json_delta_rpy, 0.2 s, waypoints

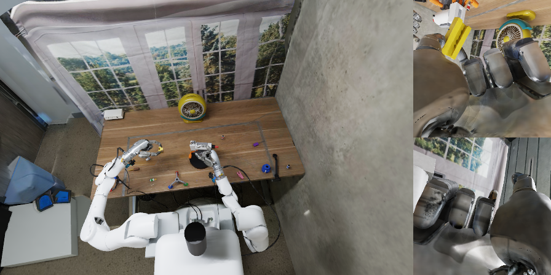R 449 -13 299, 22 91 35, -97 26 -5, 34, tips -39 -143 239, -36 -187 239, -11 -149 138, 8 -150 135, 27 -154 126. L 482 211 284, 0 -82 -57, 97 -14 20, 22, tips -51 152 232, -51 183 232, -27 152 133, -6 155 129, 17 164 122. Camera -182 -35 1406, 55 -3 -84, -7 -100 -1

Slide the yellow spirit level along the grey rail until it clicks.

{"right": {"position": {"x": 0.1, "y": -0.2, "z": -0.1}, "rotation": {"roll": 0.1, "pitch": 0.1, "yaw": 0.0}, "grip": 0.39, "thumb": {"thumb_x": 0.4, "thumb_y": -0.8, "thumb_z": -0.2}, "index": {"index_x": 0.0, "index_y": 0.1, "index_z": 0.0}, "ring": {"ring_x": 0.0, "ring_y": 0.0, "ring_z": 0.1}}, "left": {"position": {"x": -4.9, "y": -35.6, "z": 11.5}, "rotation": {"roll": -6.0, "pitch": 2.8, "yaw": -2.1}, "grip": 0.00}}
